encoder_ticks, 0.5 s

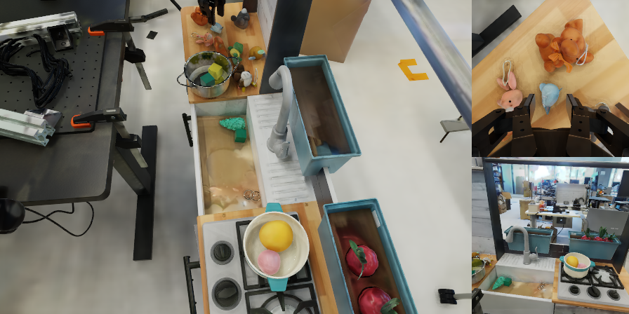R joints -163 -42 98 -146 -90 231, 567 308 58, -1 0 -100, 56 83 -1, 40. Camera 580 -488 669, 3 46 -89, 100 -5 1
189,1575,3166,383,1021,4675,40

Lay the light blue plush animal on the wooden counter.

174,1506,3179,438,1021,4661,40
